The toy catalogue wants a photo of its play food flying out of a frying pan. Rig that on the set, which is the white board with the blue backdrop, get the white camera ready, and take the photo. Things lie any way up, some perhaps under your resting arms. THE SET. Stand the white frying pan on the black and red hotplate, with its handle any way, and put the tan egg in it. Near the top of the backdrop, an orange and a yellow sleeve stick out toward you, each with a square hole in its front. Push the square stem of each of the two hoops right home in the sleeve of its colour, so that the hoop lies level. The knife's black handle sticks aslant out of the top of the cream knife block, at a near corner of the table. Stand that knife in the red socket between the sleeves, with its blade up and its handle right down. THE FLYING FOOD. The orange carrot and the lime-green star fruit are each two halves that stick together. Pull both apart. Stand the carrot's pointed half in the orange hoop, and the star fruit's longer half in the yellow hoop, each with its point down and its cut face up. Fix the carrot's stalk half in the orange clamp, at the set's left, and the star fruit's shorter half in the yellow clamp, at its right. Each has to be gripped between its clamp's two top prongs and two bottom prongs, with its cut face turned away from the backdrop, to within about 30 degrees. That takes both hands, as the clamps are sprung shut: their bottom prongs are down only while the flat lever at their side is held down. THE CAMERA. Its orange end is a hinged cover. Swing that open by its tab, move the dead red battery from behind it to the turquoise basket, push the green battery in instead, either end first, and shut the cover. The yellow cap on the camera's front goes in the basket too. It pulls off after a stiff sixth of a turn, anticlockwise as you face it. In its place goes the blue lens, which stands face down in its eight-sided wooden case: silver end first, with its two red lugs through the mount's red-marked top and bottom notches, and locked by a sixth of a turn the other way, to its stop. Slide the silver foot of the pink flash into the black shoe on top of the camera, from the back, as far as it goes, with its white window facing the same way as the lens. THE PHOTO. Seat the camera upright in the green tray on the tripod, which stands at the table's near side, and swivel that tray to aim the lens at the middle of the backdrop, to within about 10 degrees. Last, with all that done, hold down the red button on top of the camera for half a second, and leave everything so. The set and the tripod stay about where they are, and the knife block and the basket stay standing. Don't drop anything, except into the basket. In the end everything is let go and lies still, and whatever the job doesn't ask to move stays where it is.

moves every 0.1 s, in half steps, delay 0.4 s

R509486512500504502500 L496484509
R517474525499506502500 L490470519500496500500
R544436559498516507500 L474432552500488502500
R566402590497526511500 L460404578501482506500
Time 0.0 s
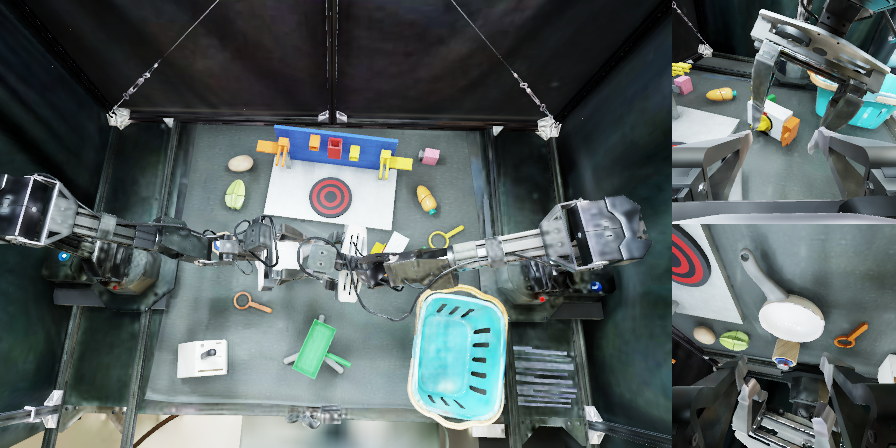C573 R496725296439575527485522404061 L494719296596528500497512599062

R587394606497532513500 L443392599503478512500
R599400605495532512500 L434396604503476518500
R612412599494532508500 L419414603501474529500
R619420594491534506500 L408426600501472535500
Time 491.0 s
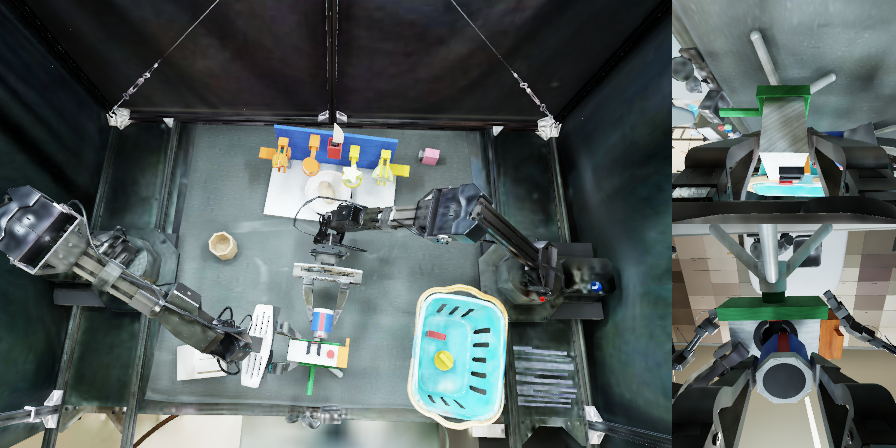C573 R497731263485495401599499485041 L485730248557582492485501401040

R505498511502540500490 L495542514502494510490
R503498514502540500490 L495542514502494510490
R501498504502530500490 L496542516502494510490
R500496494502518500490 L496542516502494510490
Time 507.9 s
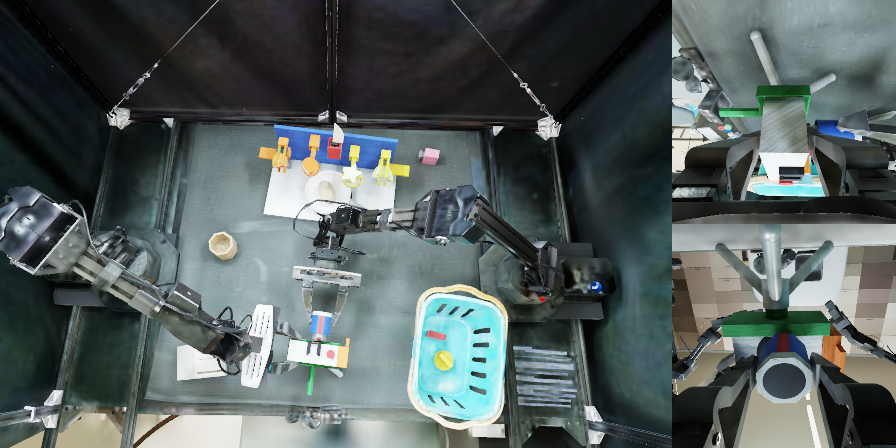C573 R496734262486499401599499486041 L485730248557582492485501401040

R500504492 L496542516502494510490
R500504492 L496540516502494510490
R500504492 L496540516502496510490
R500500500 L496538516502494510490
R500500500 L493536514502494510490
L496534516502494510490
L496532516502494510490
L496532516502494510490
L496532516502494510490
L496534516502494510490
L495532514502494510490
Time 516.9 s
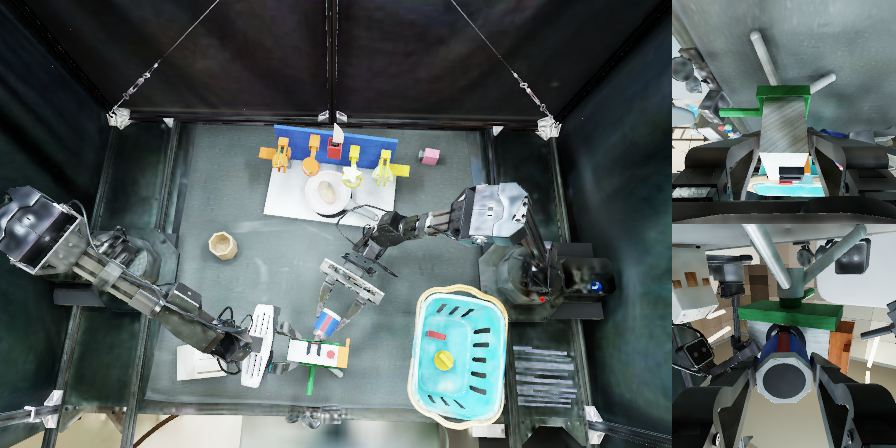C573 R499731262447498415585499447041 L485730248557582492485501401040

R494502500500478498490 L495534514502494510490
R489508505500476498490 L496536516502494510490
R487512507500478498490 L496536516502494510490
R487512507500478498490 L495538514502494510490
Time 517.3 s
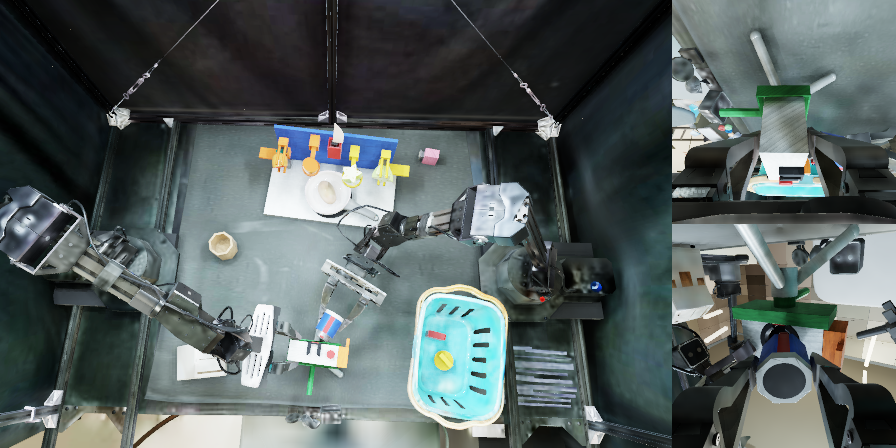C573 R500730261451498413587500451041 L485730248556582492485501401040

R489510507500478498490 L495538514502494510490
R489512507500478498490 L494540516502494510490
R489510505500478498490 L495540514502494510490
R489510505500478498490 L496542516502494510490
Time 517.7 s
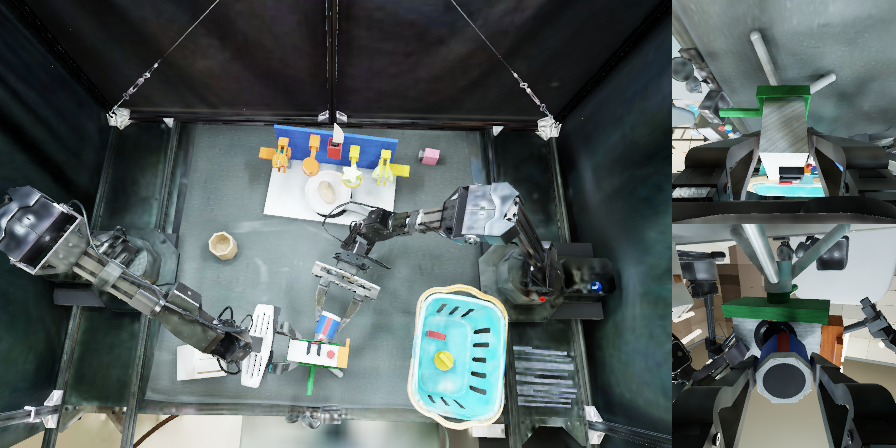C573 R499729261464498407593500464041 L485730248556582492485501401040

R487510505500478498490 L496542516502494510490
R489510505500478498490 L496542516502494510490
R492508502500484498490 L495542514502494510490
R496510501500492498490 L495542514502494510490
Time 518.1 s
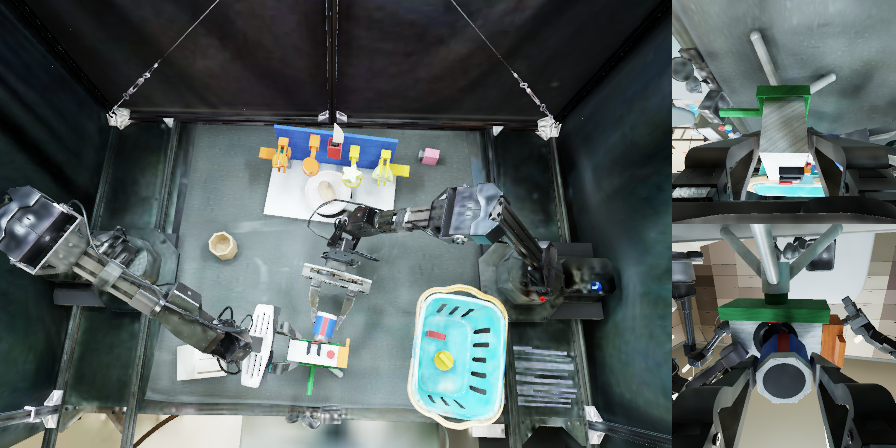C573 R497729261476498403597500476041 L485730248556582492485501401040

R496510499 L495540514502494510490
R496510501 L495540514502494510490
R496510499 L495538514502494510490
R496508499 L496536516502494510490
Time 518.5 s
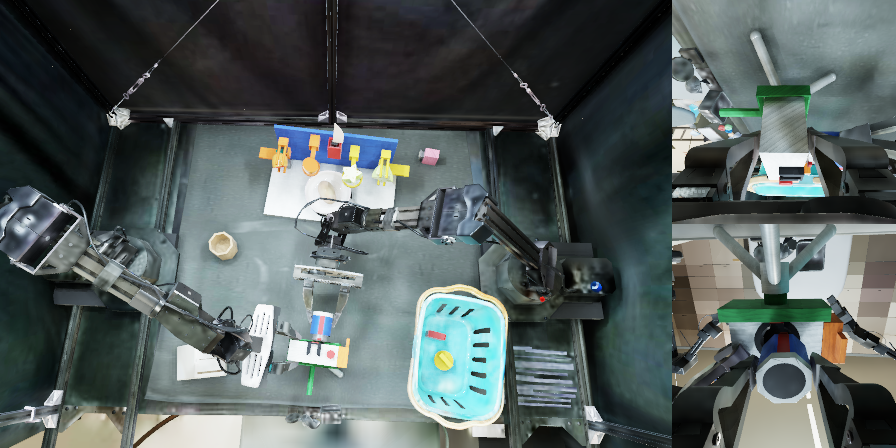C573 R496729261486498401599500486041 L485730248557582492485501401040

R496508499 L496536516502494510490
R496508501 L496534516502494510490
R496508501 L496534516502494510490
R496508501 L495532514502494510490
R500500500500500500490 L493534514502494510490
L496532516502494510490
L496534516502494510490
L496534516502494510490
L496536516502494510490
L496536516502494510490
L496534516502494510490
L496534516502494510490
L496534516502494510490
L496534516502494510490
L496534516502494510490
L496532516502494510490
R500502506 L496532516502494510490
R501502512 L496532516502494510490
R502502514 L495532514502494510490
R501502518 L495532514502494510490
R500502523 L494534516502494510490
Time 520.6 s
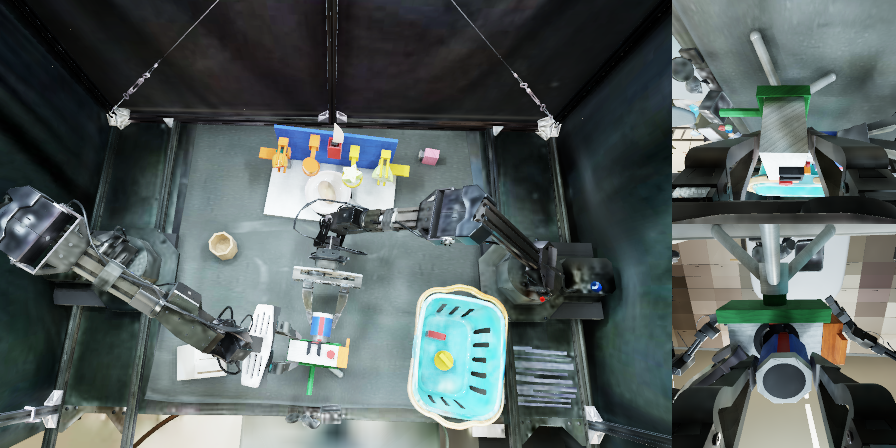C573 R496730261486498401599501486041 L485730248556582492484501401040

R500502523 L495536514502494510490
R497502519 L495536514502492510490
R497502511 L496538516502494510490
R496504507 L496538516504494509490
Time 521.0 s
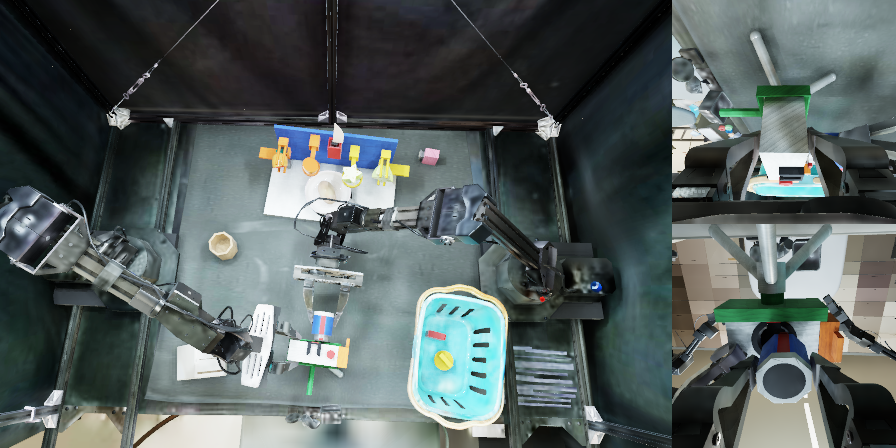C573 R497729262487498401599500487041 L485730248556582492484501401040

R496504507 L495538514502494510490
R496502507 L496540516502494510490
R496504507 L496540516502494510490
R496504507 L496540516502494510490
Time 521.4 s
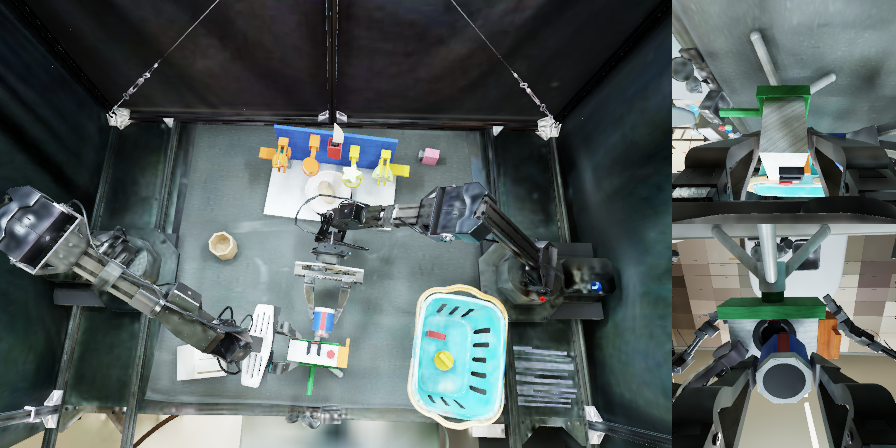C573 R497729263487498401599501487041 L485730248556582492485501401040

R496504507 L496542516504494509490
R496502507 L494544516504494509490
R496504507 L495542514502494510490
R496504507 L496544516502494510490
R496504507 L495542514502494510490
R497504505 L496540516502494510490
R496504507 L495540514502494510490
R498504507 L496538516502494510490
R496504507 L496538516502494510490
R496504507 L494538516502494510490
R496504507 L495536514502494510490
R496504507 L496536516502494510490
R496502507 L494536516504496509490
R497504505 L494536516502494510490
R499504504 L496534516502494510490
R499504504 L495534514502494510490
R499504504 L494534516502494510490
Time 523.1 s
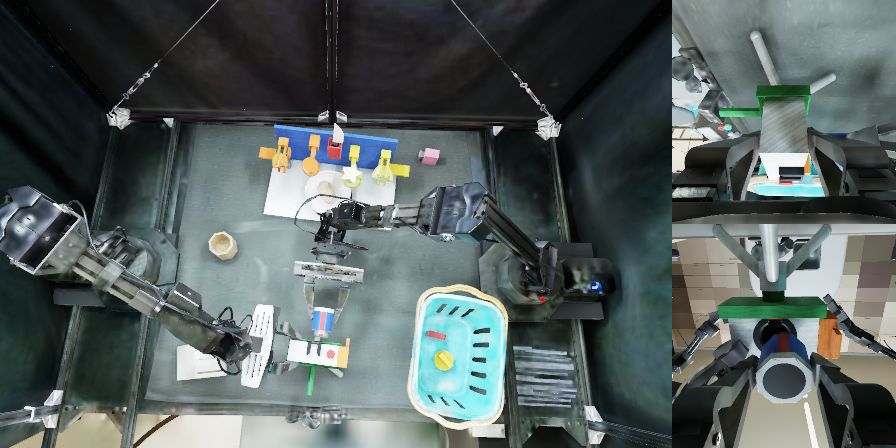C573 R497729264487498401599501487041 L485730248557582492485501401040

R499504504 L496534516502494510490
R499504502500508498490 L496534516502494510490
R498504500501514498490 L495532514502494510490
R499504496502526500490 L495534514502494510490
R499494494500534502490 L496534516502494510490
R499488494500540502490 L494534516502494510490
R499490494502542501490 L494534516502494510490
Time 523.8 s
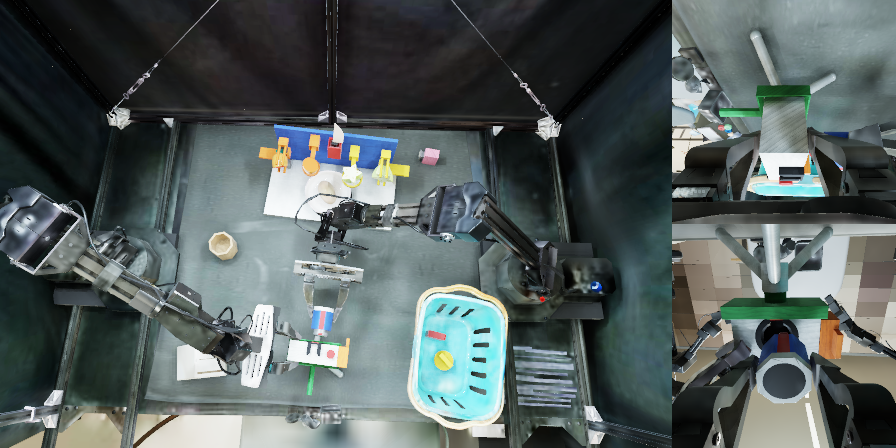C573 R497731264484498401599499484041 L485730248557582492485501401040

R500490492502536501490 L496534516502494510490
R501492489500530500490 L494534516502494510490
R503494487500520500490 L496532516502494510490
R503494487500512500490 L496534516502494510490
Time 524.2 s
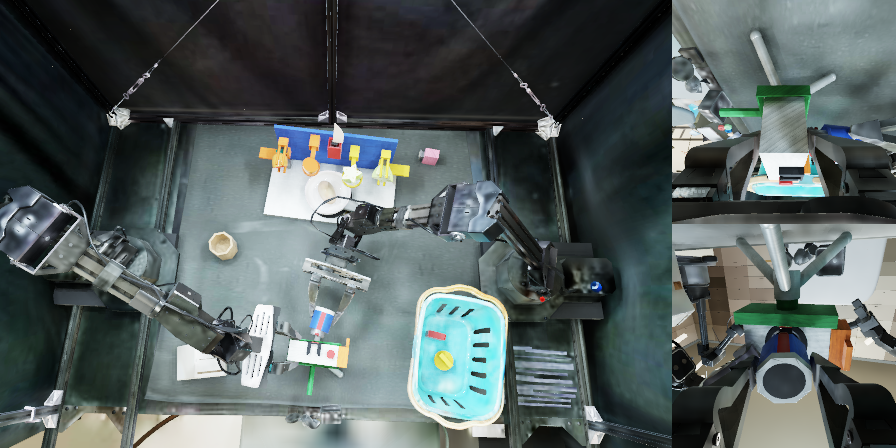C573 R496731264462499408592500461041 L485730248557582492485501401040

R503492489 L496532516502494510490
R506492490 L496532516502494510490
R506492490 L496532516502494510490
R506494490 L496532516502494510490
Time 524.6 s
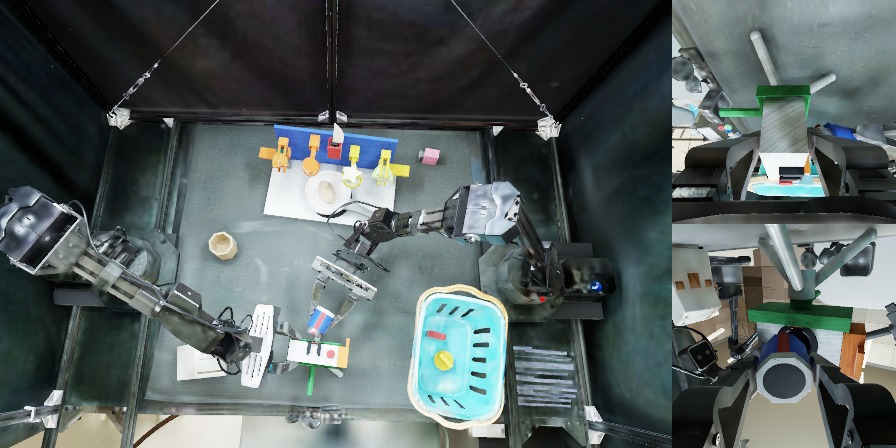C573 R495731263448499414586500448041 L485730248557582492485501401040

R506494492 L494532516502494510490
R506494490 L495532514502494510490
R506494490 L495532514502494510490
R506494492 L494534516502494510490
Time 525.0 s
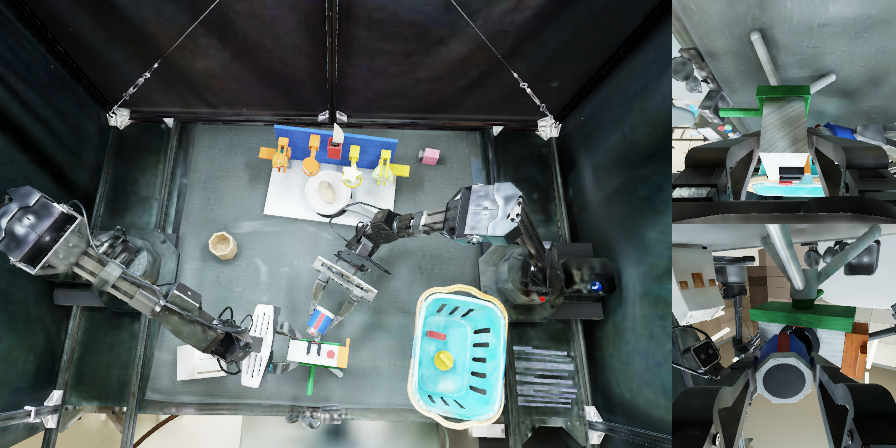C573 R495731263447499415585500447041 L485730248556582492485501401040

R506494490 L494534516502494510490
R506494490 L495536514502494510490
R506494490 L495536514502494510490
R506494490 L496536516504494509490
R506494490 L494538516502494510490
R506494490 L496538516504494509490
R506494490 L496540516504494509490
R506494490 L496540516502494510490
R506494490 L494540516502494510490
R506494490 L496542516504494509490
R506494490 L496544516504494509490
R506494490 L496542516502494510490
R506494490 L494544516502496510490
R506494490 L496542516502496510490
R506494490 L496540516502494510490
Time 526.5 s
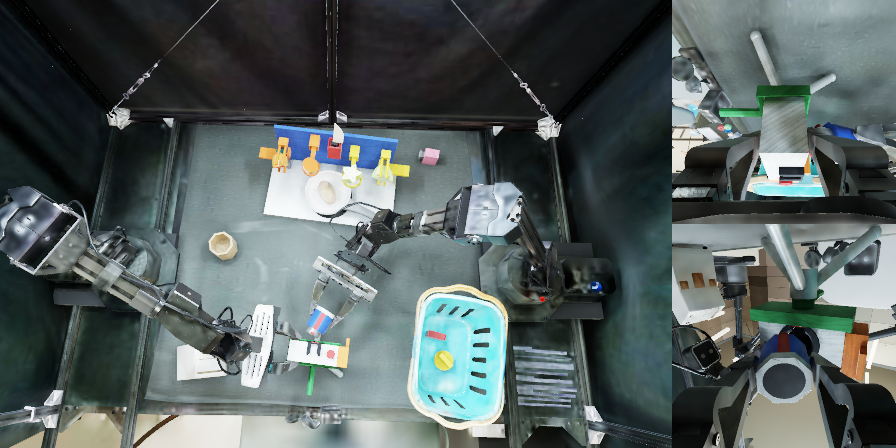C573 R495731263447499415585500447041 L485730248557582492485501401040

R504496493 L494540516504494509490
R505496495 L494538516504494509490
R503496495 L494538516502494510490
R503496495 L494540516503494512490
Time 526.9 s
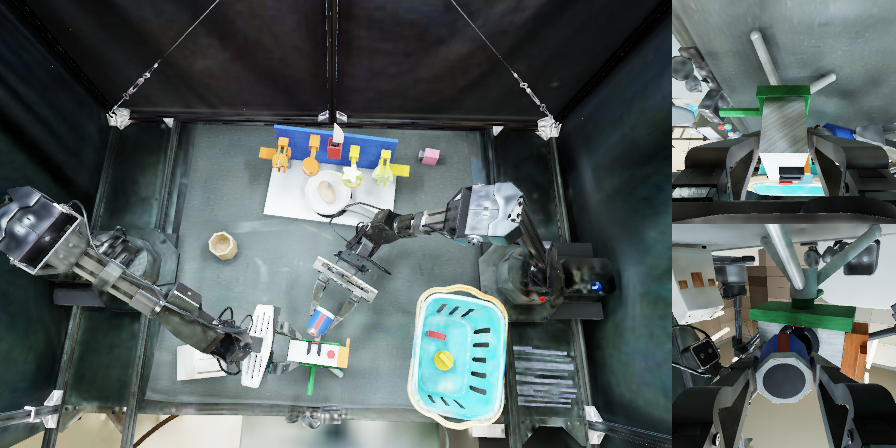C573 R496731263447499415585500447041 L485730248557582492485501401040

R504496493 L494540516504496509490
R504496493 L493540514502496510490
R504496493 L494540516502494510490
R504496493 L494540516502494510490
